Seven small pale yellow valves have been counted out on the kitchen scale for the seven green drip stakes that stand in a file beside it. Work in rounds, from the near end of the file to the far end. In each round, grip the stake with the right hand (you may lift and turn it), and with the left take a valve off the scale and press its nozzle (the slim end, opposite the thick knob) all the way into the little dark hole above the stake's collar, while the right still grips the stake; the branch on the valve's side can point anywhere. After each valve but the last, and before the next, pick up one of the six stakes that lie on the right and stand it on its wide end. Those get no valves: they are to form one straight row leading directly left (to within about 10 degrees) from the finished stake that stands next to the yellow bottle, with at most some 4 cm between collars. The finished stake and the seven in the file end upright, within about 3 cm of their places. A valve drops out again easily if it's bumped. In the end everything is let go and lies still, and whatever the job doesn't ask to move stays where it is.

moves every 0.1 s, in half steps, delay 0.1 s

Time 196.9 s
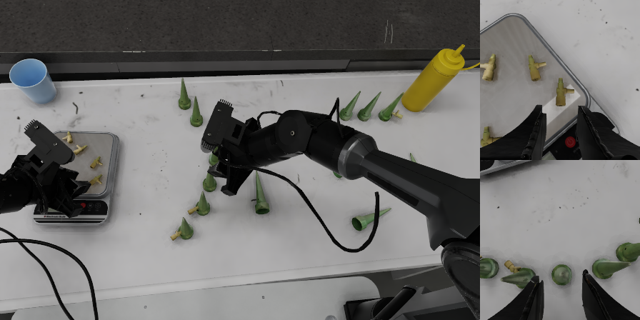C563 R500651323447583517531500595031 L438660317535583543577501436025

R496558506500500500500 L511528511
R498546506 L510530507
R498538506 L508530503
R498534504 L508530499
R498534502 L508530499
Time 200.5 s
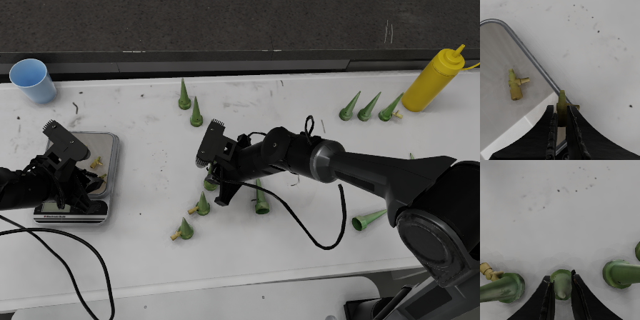C563 R498667324448584517531499595014 L445664319541582539576493435007

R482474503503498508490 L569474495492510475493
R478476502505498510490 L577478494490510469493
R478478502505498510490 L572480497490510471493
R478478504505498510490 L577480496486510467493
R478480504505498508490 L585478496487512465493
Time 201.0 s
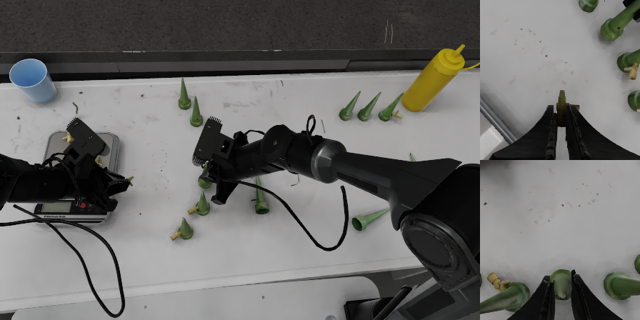C563 R495664324445581518529499596014 L459661317557577529568475431007

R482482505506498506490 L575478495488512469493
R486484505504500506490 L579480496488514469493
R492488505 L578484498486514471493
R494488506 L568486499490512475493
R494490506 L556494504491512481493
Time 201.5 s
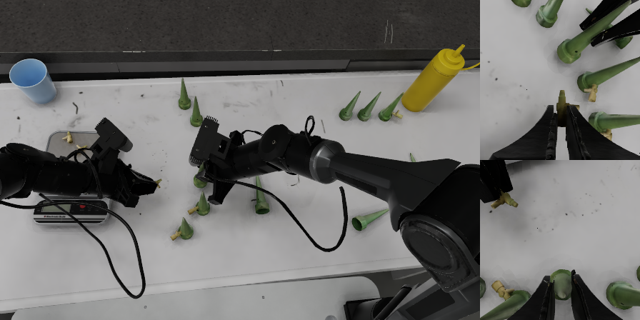C563 R493663324443580518528499596014 L472661316571569516557456431007

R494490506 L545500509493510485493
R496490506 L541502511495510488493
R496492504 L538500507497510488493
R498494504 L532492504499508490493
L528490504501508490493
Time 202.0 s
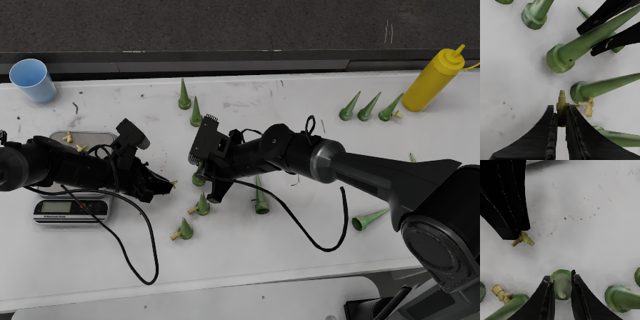C563 R492662324442579519529499596014 L478665318574567508552449431007

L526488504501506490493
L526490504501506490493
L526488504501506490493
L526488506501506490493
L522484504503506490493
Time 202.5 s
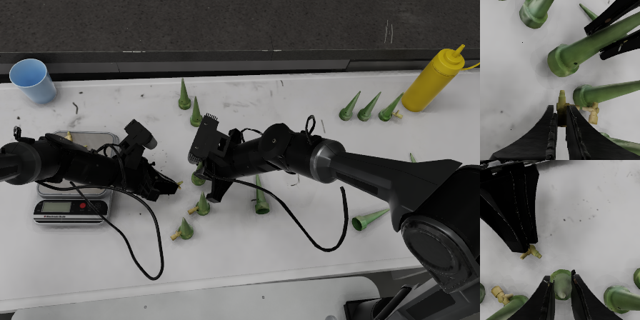C563 R492662324441579519529499596014 L481668319574567505551448432007

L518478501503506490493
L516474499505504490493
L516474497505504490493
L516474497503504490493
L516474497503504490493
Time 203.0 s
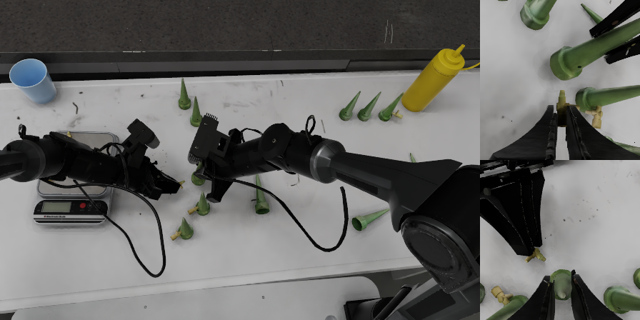C563 R492662324441579519529499596014 L481669319575566504550447432007

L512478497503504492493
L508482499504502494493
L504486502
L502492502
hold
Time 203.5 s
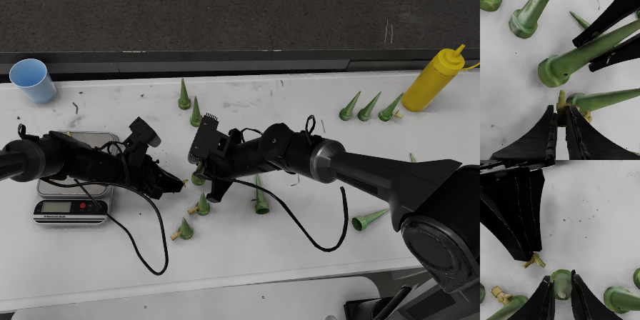C563 R492662324441579519529499596014 L483666319577564503547446430007

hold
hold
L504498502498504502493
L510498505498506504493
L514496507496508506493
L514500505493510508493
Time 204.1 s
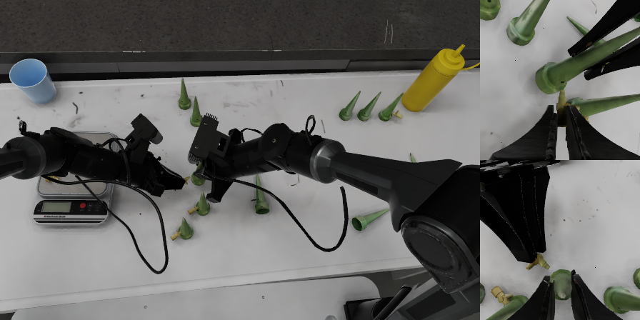C563 R492662324441579519529499596014 L484665320577563503546447429007

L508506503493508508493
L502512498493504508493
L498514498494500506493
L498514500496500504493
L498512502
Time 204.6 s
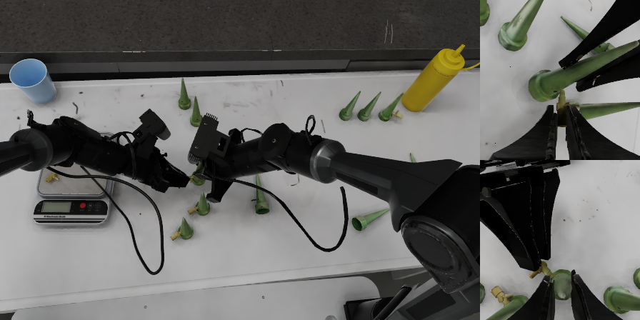C563 R492662324441579519529499596014 L486664321576565498544447427007

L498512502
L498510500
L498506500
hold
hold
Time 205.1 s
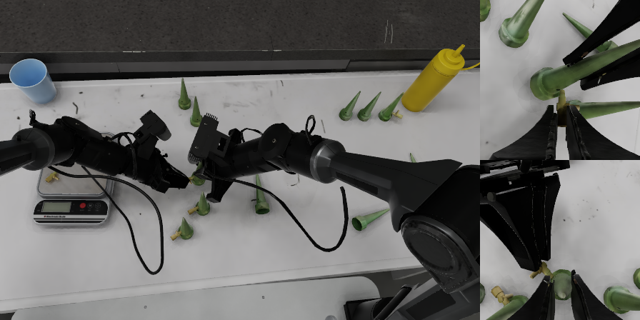C563 R492662324441579519529499596014 L486665320575566497544446428007

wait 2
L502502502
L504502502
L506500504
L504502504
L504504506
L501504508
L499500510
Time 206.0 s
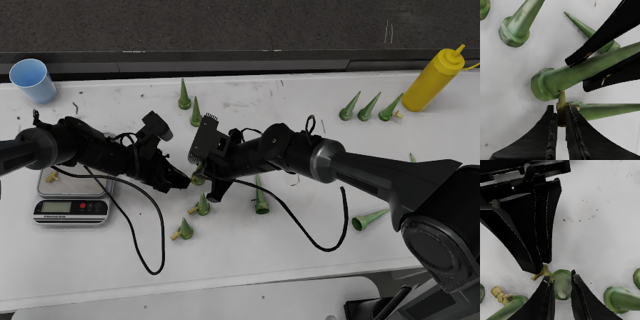C563 R492662325441579519529498596014 L487666321575566497545446428007

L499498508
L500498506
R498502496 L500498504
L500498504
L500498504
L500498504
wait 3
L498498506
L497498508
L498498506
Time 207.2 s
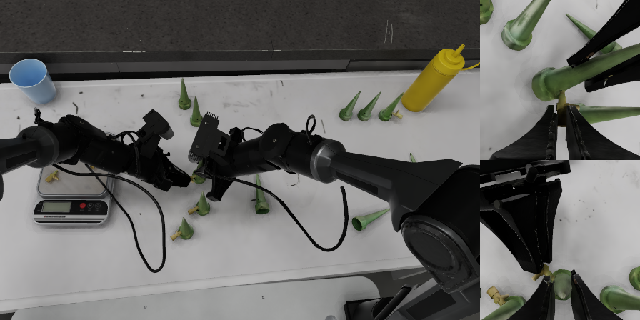C563 R492661325442579520530497596014 L487666322575566497544447428007

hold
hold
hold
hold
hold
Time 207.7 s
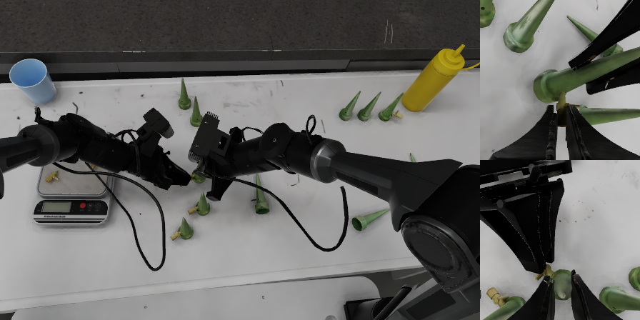C563 R492661326441578520530498595014 L487666322575566497544447428007

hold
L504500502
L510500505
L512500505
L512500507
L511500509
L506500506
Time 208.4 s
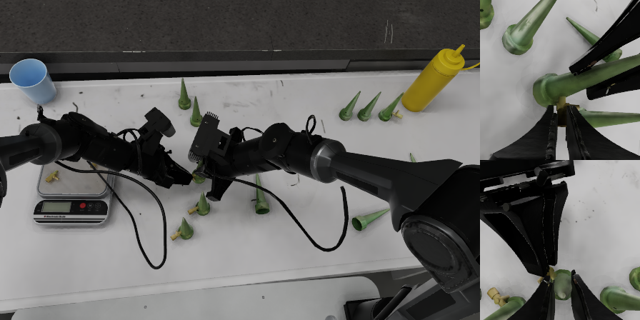C563 R492661325441578520530498595014 L488666323575566496544446428007

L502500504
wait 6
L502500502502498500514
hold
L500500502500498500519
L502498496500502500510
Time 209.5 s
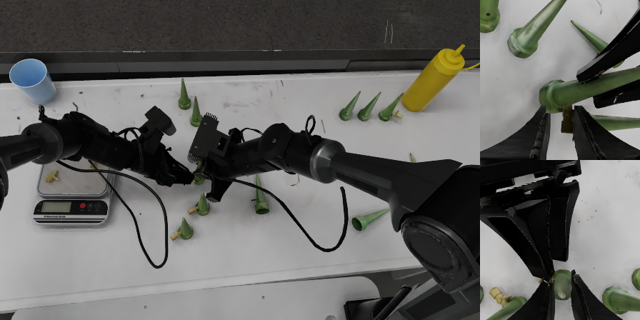C563 R492661325441579519529498596014 L488666324575566498546447429021

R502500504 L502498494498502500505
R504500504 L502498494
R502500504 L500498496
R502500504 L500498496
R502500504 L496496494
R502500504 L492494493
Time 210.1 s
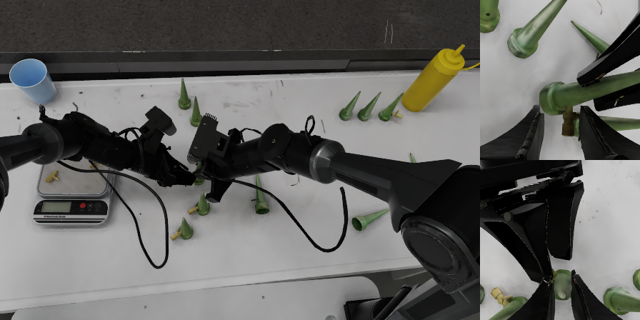C563 R492661325441579519529498596014 L488666324575567498546447429028

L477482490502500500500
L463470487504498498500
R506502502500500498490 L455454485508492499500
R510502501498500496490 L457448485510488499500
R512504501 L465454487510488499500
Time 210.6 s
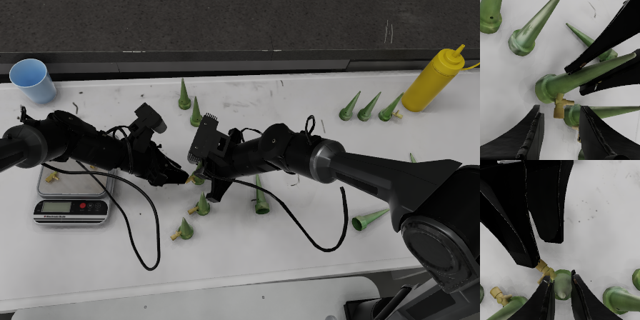C563 R492662325442579519529498596014 L484660322575566502547449428028

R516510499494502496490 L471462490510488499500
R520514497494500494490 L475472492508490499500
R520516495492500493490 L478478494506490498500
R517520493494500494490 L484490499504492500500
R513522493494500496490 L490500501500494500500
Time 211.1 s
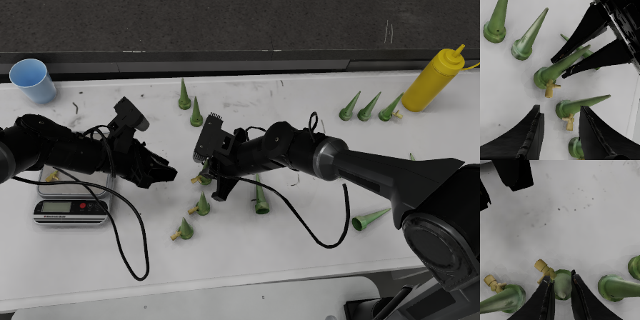C563 R495663325444581518529498596014 L480651320576564510549454427028

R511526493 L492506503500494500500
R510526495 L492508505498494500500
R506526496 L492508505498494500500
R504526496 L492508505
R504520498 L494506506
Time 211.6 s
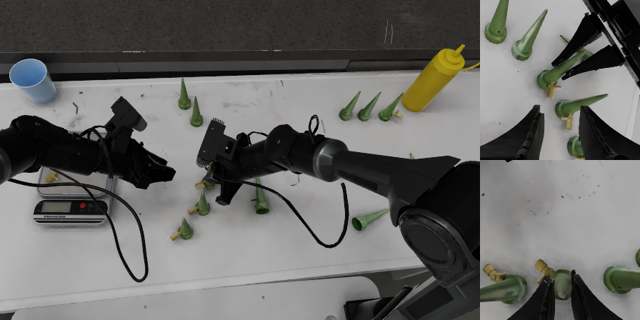C563 R497666324445582516528500596014 L479651320576564511550454427028

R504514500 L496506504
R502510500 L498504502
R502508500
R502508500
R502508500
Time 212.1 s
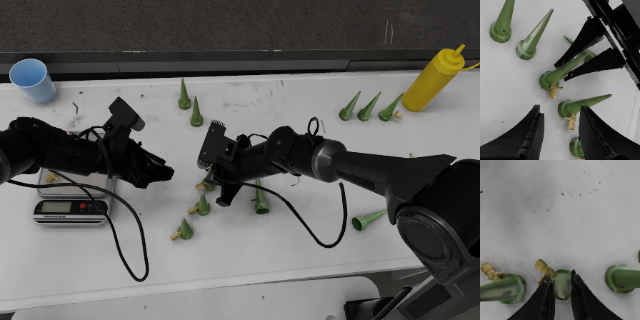C563 R497667324445582516528500596014 L478651321576564513551454428028

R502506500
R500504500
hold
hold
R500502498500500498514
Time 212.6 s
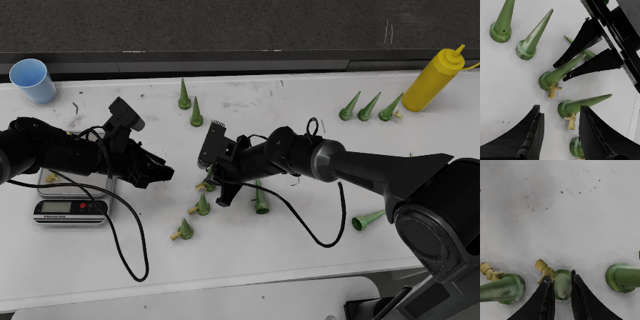C563 R497668324445582516529501596014 L478651321576564513551454428028

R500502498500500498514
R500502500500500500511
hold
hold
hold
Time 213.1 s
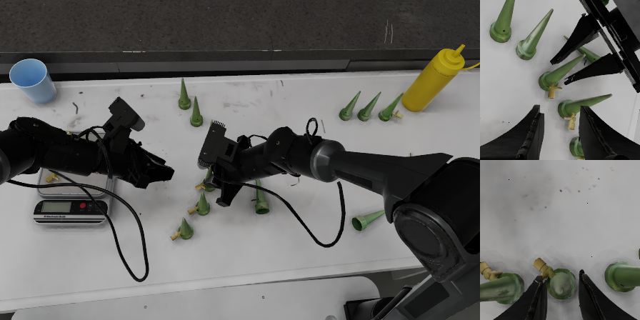C563 R498669324446583516529500596026 L478651321576564513551454428028

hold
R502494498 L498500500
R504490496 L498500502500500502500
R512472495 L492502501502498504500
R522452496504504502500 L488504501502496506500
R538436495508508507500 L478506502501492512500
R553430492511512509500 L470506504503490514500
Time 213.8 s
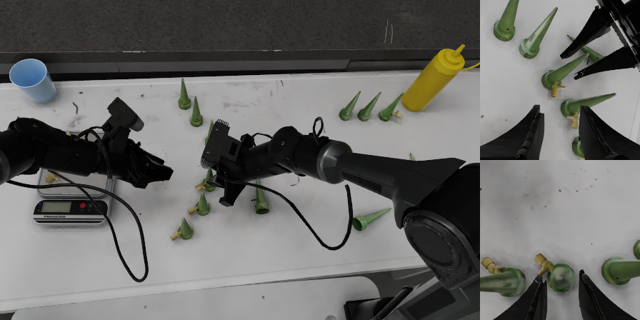C563 R500665324446582518530499595026 L477652321574565514553454429028

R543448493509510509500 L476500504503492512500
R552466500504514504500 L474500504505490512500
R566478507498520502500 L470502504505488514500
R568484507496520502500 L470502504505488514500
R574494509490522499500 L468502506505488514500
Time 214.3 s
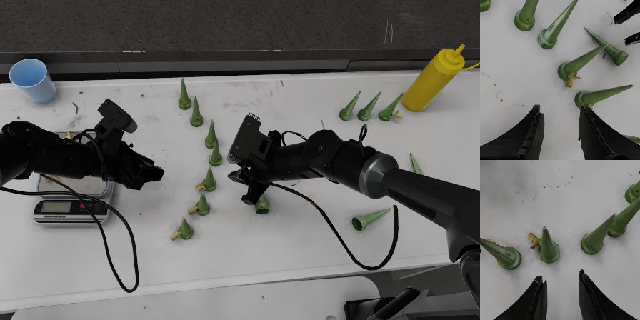C563 R511657323445579526539497592026 L473654321568571519561459432028

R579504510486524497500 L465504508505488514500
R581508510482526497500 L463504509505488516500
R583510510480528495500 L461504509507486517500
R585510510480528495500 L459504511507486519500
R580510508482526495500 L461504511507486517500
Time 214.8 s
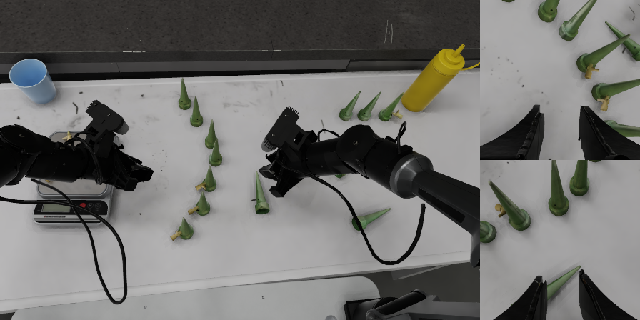C563 R527657326452583528555504584026 L467655321561575524568466436028

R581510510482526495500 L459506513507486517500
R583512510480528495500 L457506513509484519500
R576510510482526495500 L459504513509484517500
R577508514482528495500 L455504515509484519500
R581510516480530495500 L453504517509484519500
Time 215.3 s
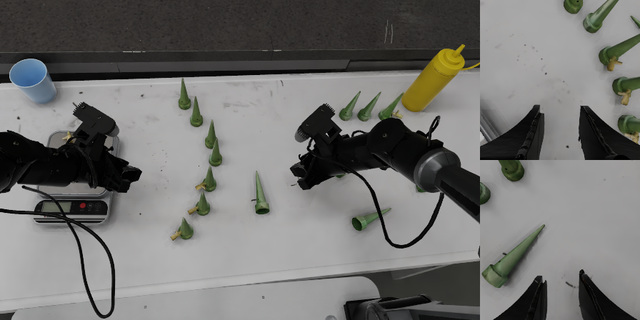C563 R543659327460588526570511571026 L461656322552580530576473441028

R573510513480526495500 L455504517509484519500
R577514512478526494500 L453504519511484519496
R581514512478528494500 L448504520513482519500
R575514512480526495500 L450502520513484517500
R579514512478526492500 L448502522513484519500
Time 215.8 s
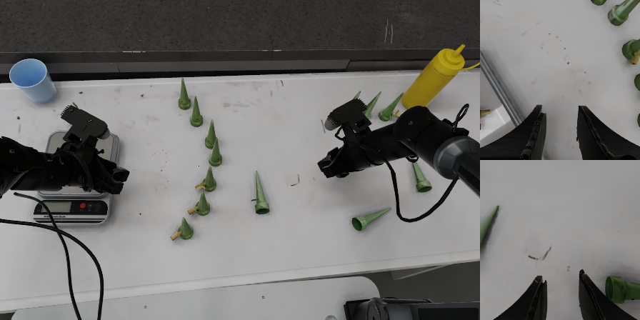C563 R558660330468592523582515555026 L455658322544583535582479446025

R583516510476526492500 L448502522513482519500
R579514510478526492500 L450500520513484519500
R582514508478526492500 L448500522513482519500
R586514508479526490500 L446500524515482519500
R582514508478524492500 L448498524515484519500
